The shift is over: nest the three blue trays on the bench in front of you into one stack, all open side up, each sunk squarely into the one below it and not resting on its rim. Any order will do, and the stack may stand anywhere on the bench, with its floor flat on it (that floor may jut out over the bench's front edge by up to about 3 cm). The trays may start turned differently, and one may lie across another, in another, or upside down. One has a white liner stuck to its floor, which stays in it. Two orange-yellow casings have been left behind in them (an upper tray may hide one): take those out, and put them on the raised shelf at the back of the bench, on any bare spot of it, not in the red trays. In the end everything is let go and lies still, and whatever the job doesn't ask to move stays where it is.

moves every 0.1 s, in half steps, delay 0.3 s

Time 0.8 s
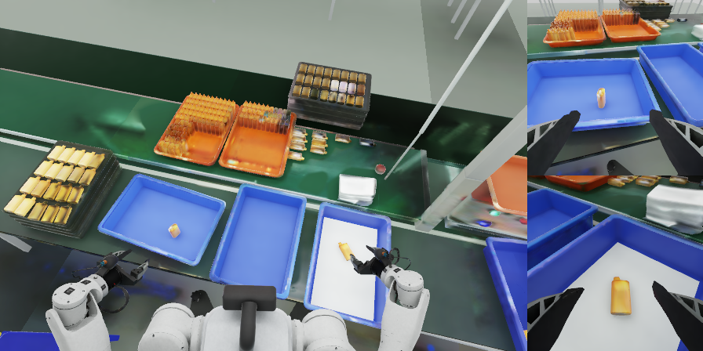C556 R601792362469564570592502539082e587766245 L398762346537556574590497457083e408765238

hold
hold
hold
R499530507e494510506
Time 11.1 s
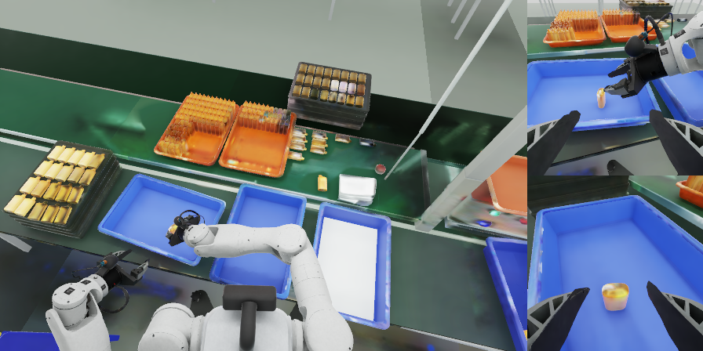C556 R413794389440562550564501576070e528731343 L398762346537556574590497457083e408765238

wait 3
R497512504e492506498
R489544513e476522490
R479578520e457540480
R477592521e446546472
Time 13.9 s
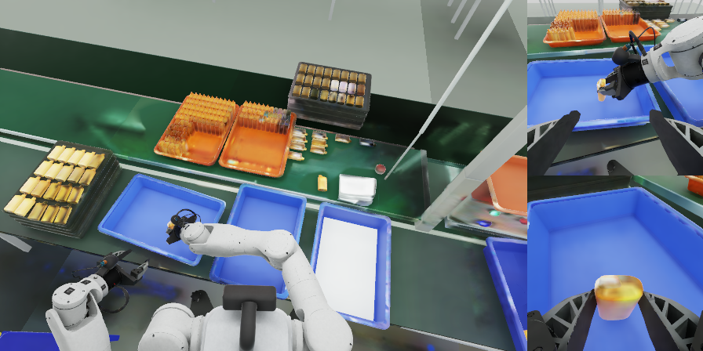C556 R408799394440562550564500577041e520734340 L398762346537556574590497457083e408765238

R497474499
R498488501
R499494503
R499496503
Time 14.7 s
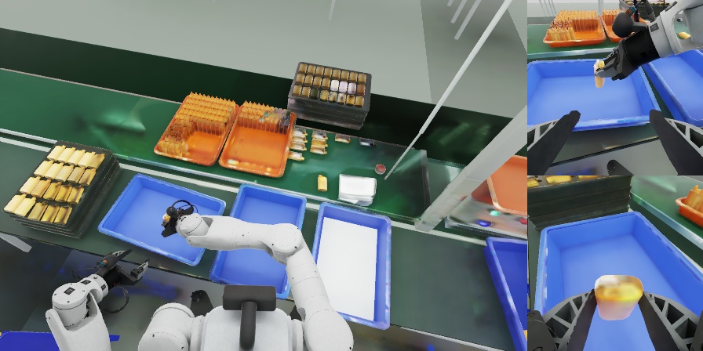C556 R408785394439561550563500577041e524727342 L398762346537556574590497457083e408765238

R584506568502514492490e541472512
R671508629503530485490e579448521
R750492671503544480490e610424519
R809466680503554480490e630406506
R698468608503534489490e581438500
R708458588503536494490e583438485
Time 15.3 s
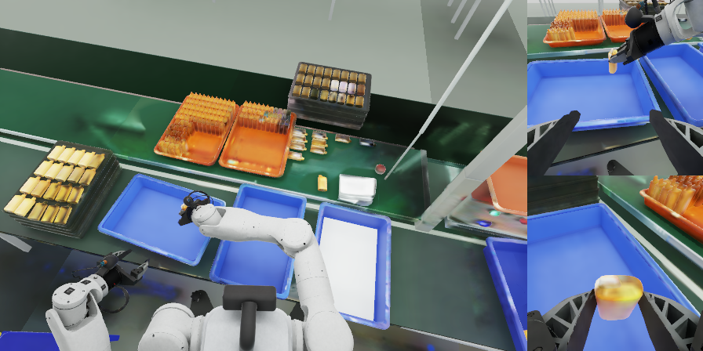C556 R431786412451565558574496567041e534721344 L398762346537556574590497457083e408765238

R765446581497550499490e605424471
R712450570503540496490e580446476
R667454533501532502490e564456471
R669462514497534506490e567456464
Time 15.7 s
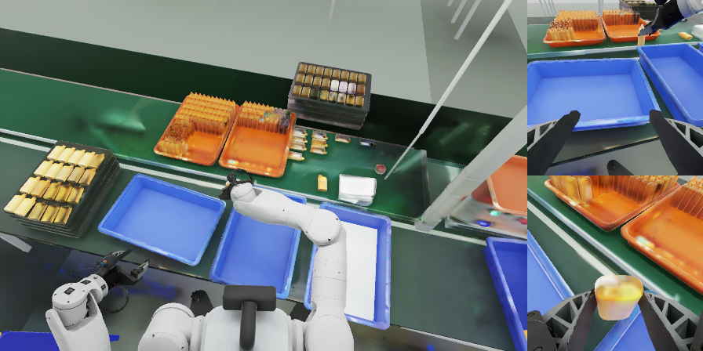C556 R481779436476568569591491541041e553707344 L398762346537556574590497457083e408765238

R662458523500532504490e559464466
R556484502501510502490e520486487
R508500498
R496504497
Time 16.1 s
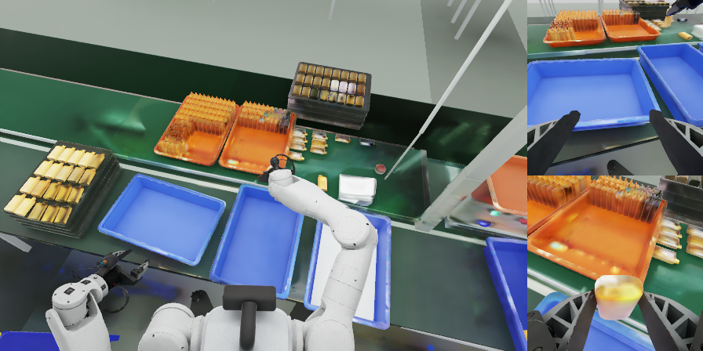C556 R520769444494568573599493515041e569697338 L398762346537556574590497457083e408765238

hold
hold
hold
R532536517500508504490e499518507
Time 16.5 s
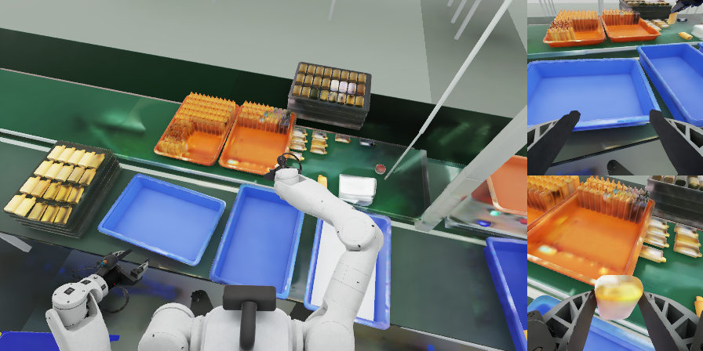C556 R524768445495568573599493513041e571697336 L398762346537556574590497457083e408765238

R610604548507528512490e504560516
R687658561513542511490e508594519
R675642536511534503490e508584511
R590568511504516500490e505540504
R520514503
R502498504
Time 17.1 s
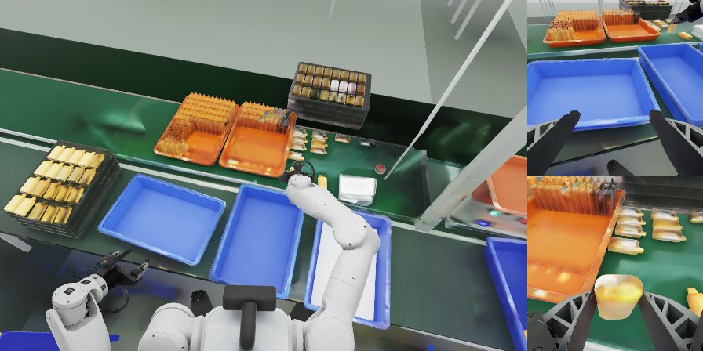C556 R546788454504562578600500495041e572706339 L398762346537556574590497457083e408765238

R501498502
hold
hold
hold
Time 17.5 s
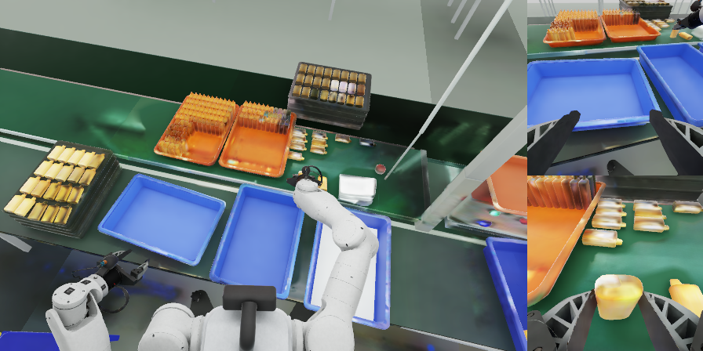C556 R553793454507562578600500490041e572711339 L398762346537556574590497457083e408765238

R500506500
R500512500
R500518500
R498516501
R500510500
R500504500
R500502500499498498523
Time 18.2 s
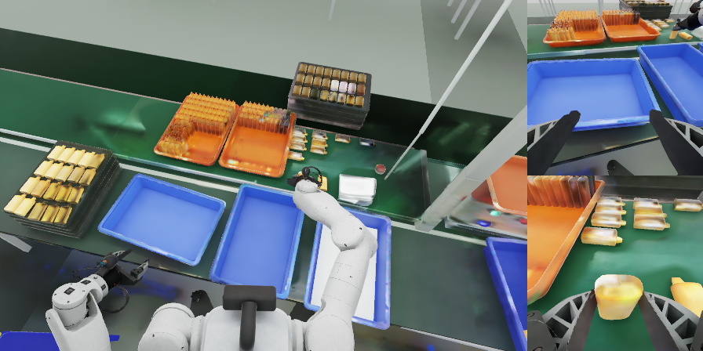C556 R553795454508561579600500490041e572712339 L398762346537556574590497457083e408765238

R500502500499498498523
R502502499500500500518
hold
hold
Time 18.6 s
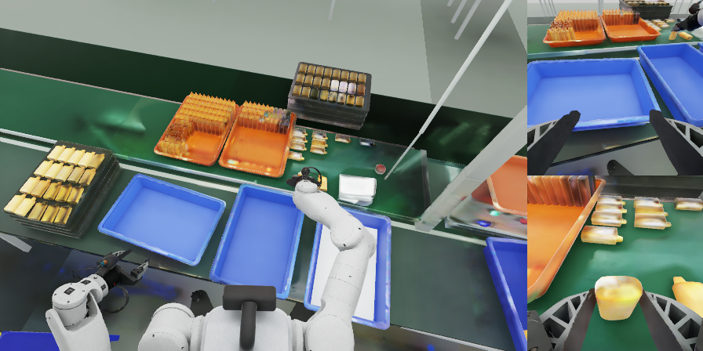C556 R553796455507561579600500490052e571712340 L398762346537556574590497457083e408765238

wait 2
R497482477500500500505
R494462455500500500505
R496434437
R498422424498498501500
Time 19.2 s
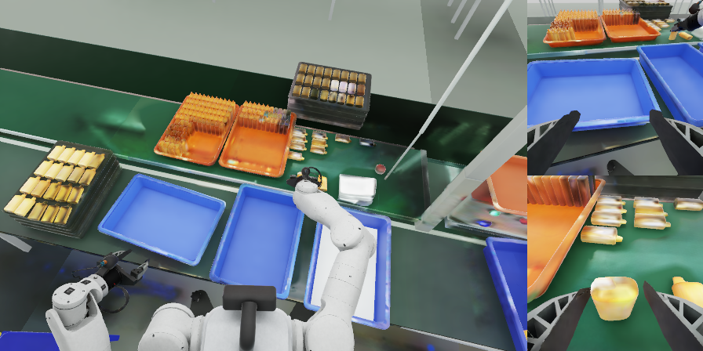C556 R553795454508561578600500490063e572711339 L398762346537556574590497457083e408765238

R526424425496494500516
R551430430492490498516
R572434435490492498510
R571432437491492500500
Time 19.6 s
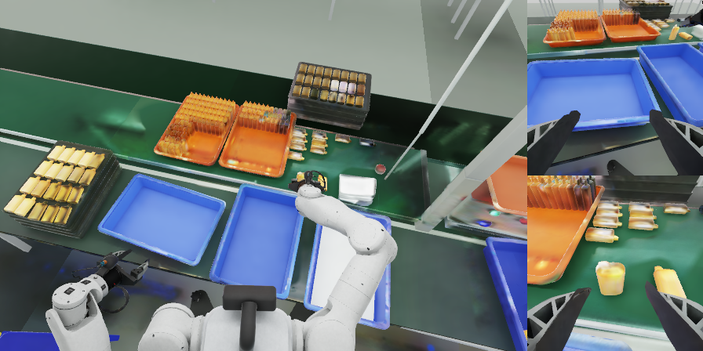C556 R554784440507563578600500491070e583700331 L398762346537556574590497457083e408765238

R575432437491490500500
R574432435491490500500
R575432437491492500500
R574432438493492499500
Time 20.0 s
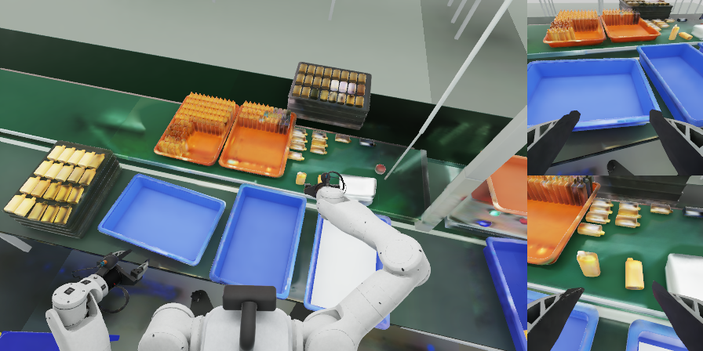C556 R568772426503569573600498498082e596692314 L398762346537556574590497457083e408765238

R574430440493492499500
R574432438491492500500
R576430439493492499500
R579428440493494499500
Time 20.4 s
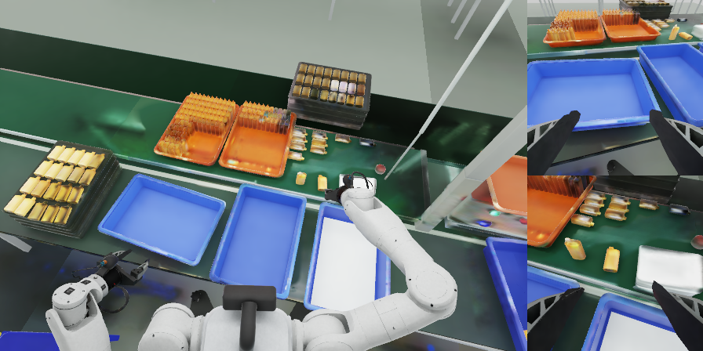C556 R583760413498575567600497505082e606692295 L398762346537556574590497457083e408765238

R577428441492494502500e509514445
R577428441494494501500e494470451
R583430440493494499500
R586430436492494498500
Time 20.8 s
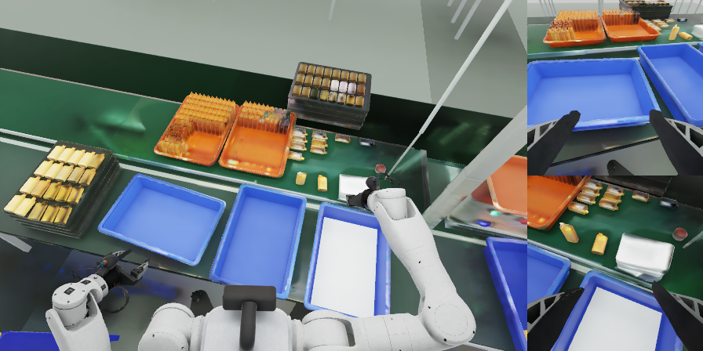C556 R598748399494580560599497513082e611696281 L398762346537556574590497457083e408765238

R586432436490496498500e463420470
R585434434490496498500e449402482
R591436433490496494500
R589440432489494497500
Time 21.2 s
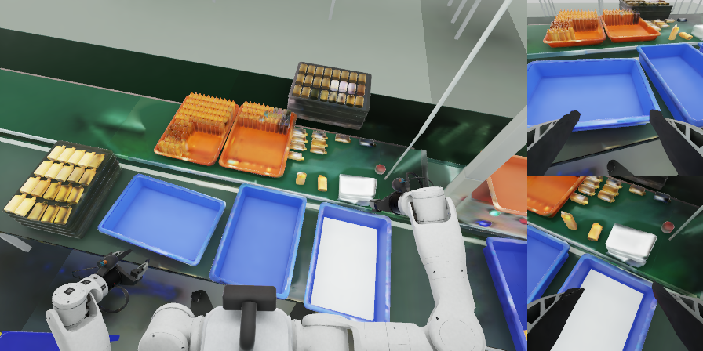C556 R612735386490584554598499520082e609689273 L398762346537556574590497457083e408765238

R585438434489494497500e462448522
R588438435489496497500e467458536
R576448443491498496500
R564460454494498497500
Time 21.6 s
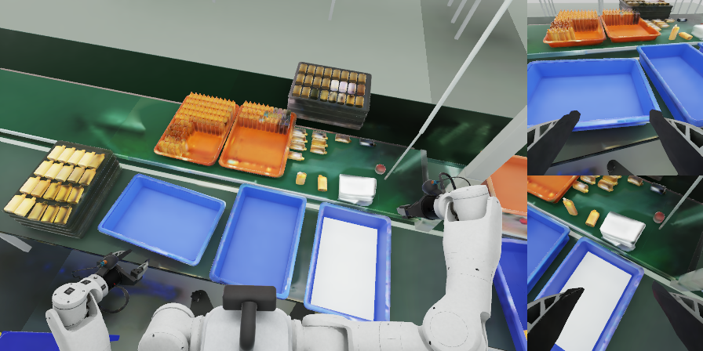C556 R627722372487588546596500527082e600674272 L398762346537556574590497457083e408765238

R533478478
R515492494
hold
hold
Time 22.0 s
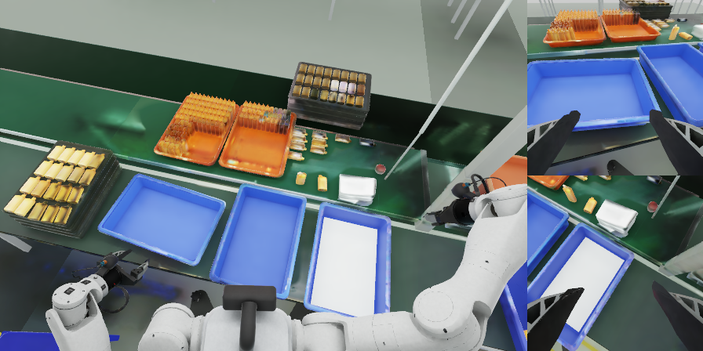C556 R640713362486590541595500531082e597670278 L398762346537556574590497457083e408765238

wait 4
L497504504500502504500e498498501
L491514509500506513500e491496505
L482528521499510528500e480492509
L475540529499516541500e471486513
L472548537500524550500e462480518
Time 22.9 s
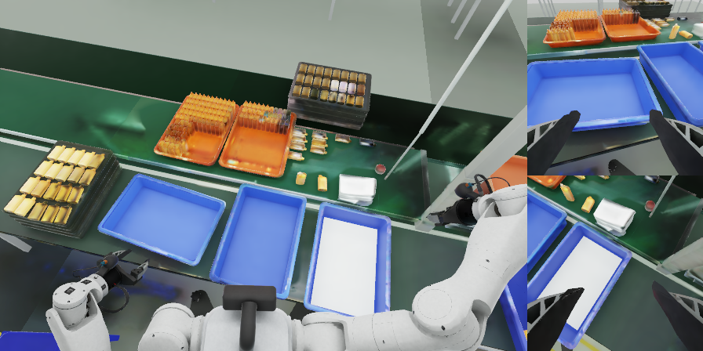C556 R641713362487590541595500530082e597670279 L398762347536557574590499456083e407764239

L470554541499532557500e458476523
L471558543497538563500e453474527
L475558543496544565500e454470529
L481558542496550565500e453468532
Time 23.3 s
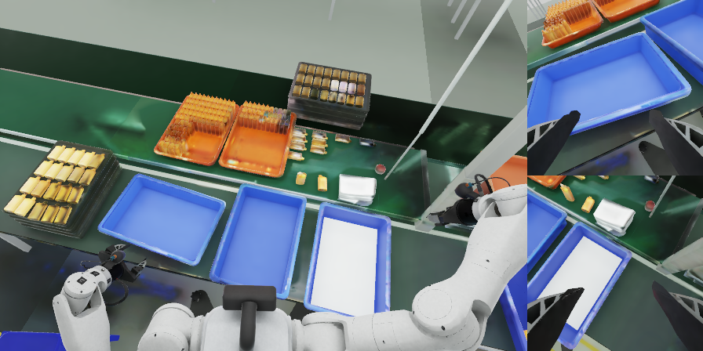C556 R641713362487590541595500530082e597670279 L392771353526567570579527445083e401761242

L488556538494554562500e456466532
L494556531493554558500e459468533
L496552522490554553500e464468530
L500548513488550545500e469472528
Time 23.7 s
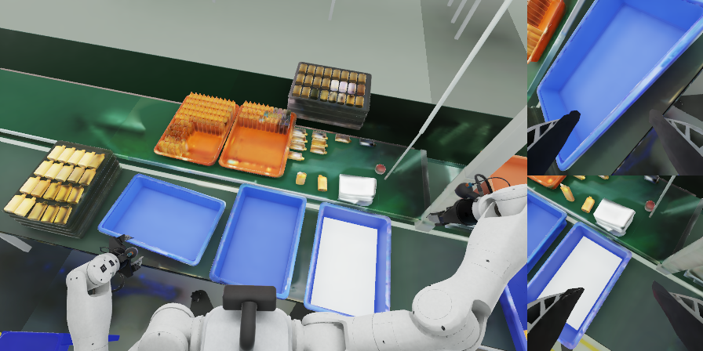C556 R641713362487590541595500530082e597670279 L387782362513577562536555425083e393756247

L500540509490542537500e476476524
L501530506494532526500e483482518
L501520502494520514500e490488510
L500508500497508506500e494494506
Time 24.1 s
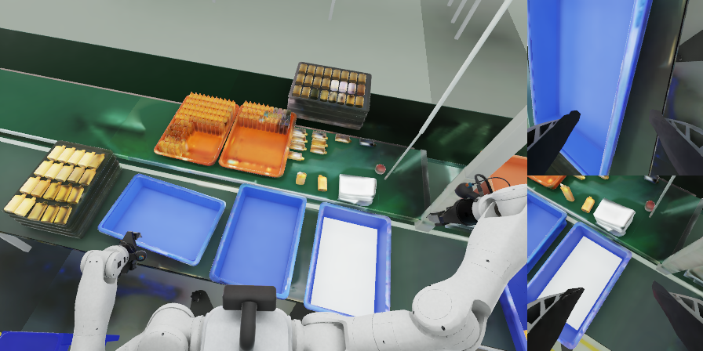C556 R641713362487590541595500530082e597670279 L386792366505584554486554417083e386750253

hold
hold
hold
hold
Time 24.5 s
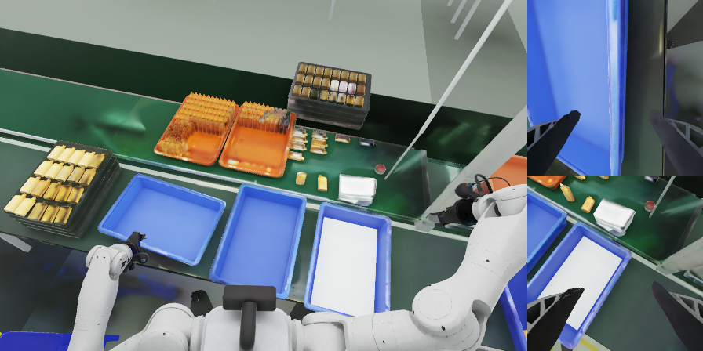C556 R641713362487590541595500530082e597670279 L386795367503586551471550418083e384748255

L501510506e498502505
L502534524501500497500e495504521
L502560542e492506536
L500574547e490506546
L499570541498500501500e491504543
L496546527e494502531
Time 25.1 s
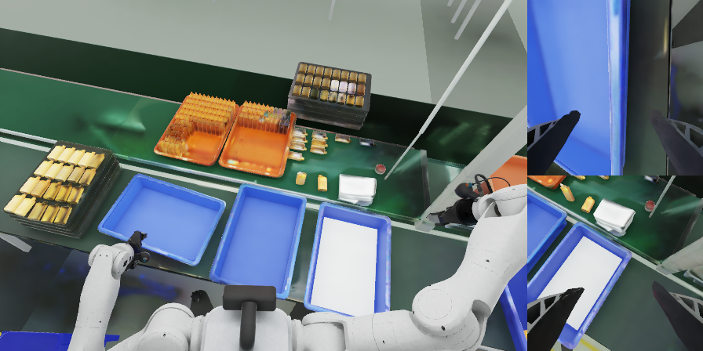C556 R641713362487590541595500530082e597670279 L386800370504586551471550418083e383749257

L497516515e496500514
L498502505
hold
hold
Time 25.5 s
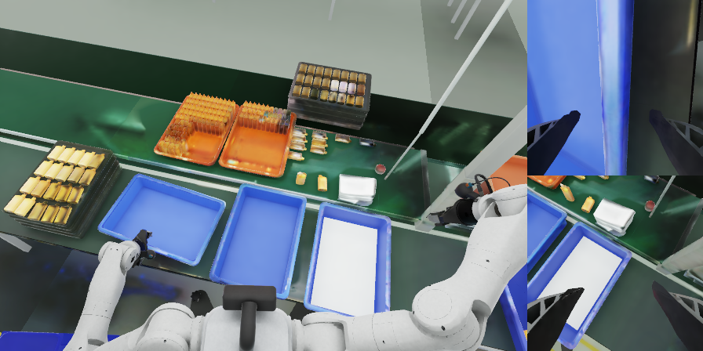C556 R641713362487590541595500530082e597670279 L386812376504586550471549418083e382749264

hold
L498500501501500502460
L500500500501500502460
L502500499500500500460
L500500500500500500460
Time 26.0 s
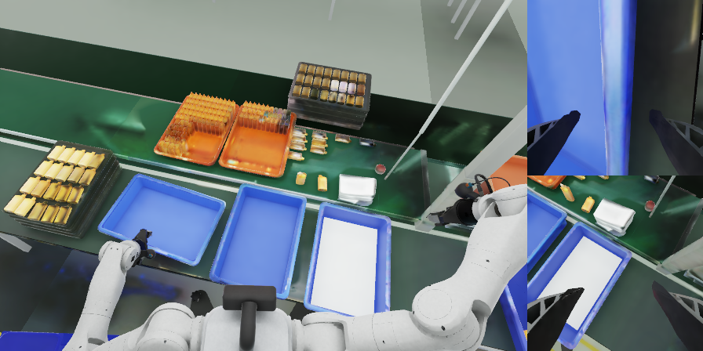C556 R641713362487590541595500530082e597670279 L386812377503586551471549418076e382749264

L500500500500500500462
L501500502500500500478
L501498502502500499482
L501498502502500499482
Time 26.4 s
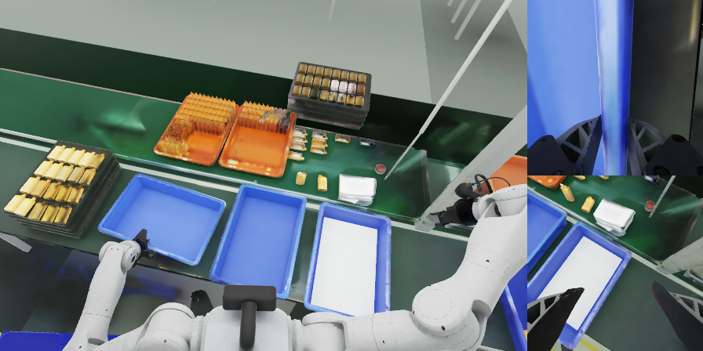C556 R641713362487590541595500530082e597670279 L386812376503586550471549418020e382749264

L502498504502500499482
L502492504
L501484502
L503462501
L502442504
L506420506
